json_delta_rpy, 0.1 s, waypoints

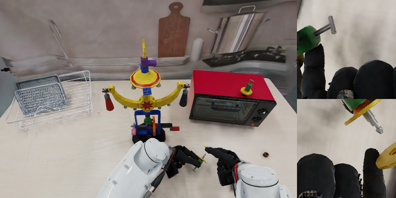R 383 -226 84, 72 69 -10, -25 40 88, 37, tips -13 -130 195, -6 -183 192, -4 -127 90, 6 -125 86, 10 -127 69. L 354 -185 57, -41 -91 -8, 50 -14 -85, 13, tips -17 147 187, -15 162 177, -11 134 94, -1 132 80, 10 126 67. Camera 95 -10 697, 69 2 -72, 0 -100 -3

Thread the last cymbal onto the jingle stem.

{"right": {"position": {"x": -1.7, "y": 2.6, "z": -1.3}, "rotation": {"roll": 0.1, "pitch": -0.1, "yaw": -0.1}, "grip": 0.35, "thumb": {"thumb_x": -0.1, "thumb_y": 0.0, "thumb_z": 0.0}, "index": {"index_x": -0.1, "index_y": -0.1, "index_z": 0.0}, "middle": {"middle_x": -0.1, "middle_y": 0.0, "middle_z": -0.1}, "ring": {"ring_x": -0.1, "ring_y": 0.0, "ring_z": -0.1}}, "left": {"position": {"x": -0.8, "y": 0.2, "z": 0.1}, "rotation": {"roll": 0.0, "pitch": 0.1, "yaw": 0.0}, "grip": 0.00, "thumb": {"thumb_x": -0.3, "thumb_y": 0.3, "thumb_z": -0.1}, "index": {"index_x": -0.1, "index_y": 0.2, "index_z": 0.1}, "ring": {"ring_x": -0.2, "ring_y": 0.1, "ring_z": -0.2}}}
